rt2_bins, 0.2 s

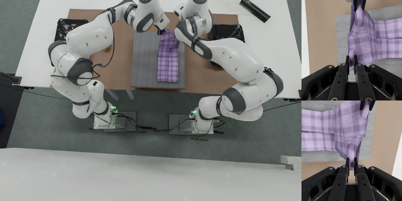R 474 -152 281, 27 7 -96, 96 7 27, 11. L 491 -37 288, 29 -29 -91, -95 4 -32, 12. Camera -221 8 1101, 25 1 -97, 5 -100 0

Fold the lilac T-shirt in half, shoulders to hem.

0 104 128 134 129 121 125 255 103 128 135 127 121 131 254
